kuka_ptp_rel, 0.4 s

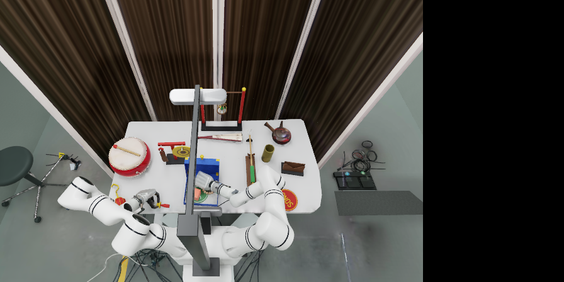R joints 68 -108 1 -80 -51 44 -65, 349 36 17, 2 4 -100, 42 91 4, 12, tips -8 97 110, -26 111 142, -23 74 84, -38 78 71, -54 82 61. L joints -36 -65 9 -117 36 45 20, 224 275 51, -35 -49 -80, 92 1 -40, 21, tips -6 95 112, 11 114 147, 15 79 82, 32 81 74, 49 84 68. Camera -158 -37 1309, 53 2 -85, 1 -100 -2

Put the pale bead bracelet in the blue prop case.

R: PTP_REL {A1 -0.17, A2 0.01, A3 -0.12, A4 0.15, A5 -0.79, A6 -0.14, A7 0.44}
R: GRIP(30.0)
R: SET_thumb({thumb_x -0.9, thumb_y -0.9, thumb_z 3.0})
R: SET_index({index_x -0.4, index_y 5.6, index_z 2.1})
L: GRIP(0.0)
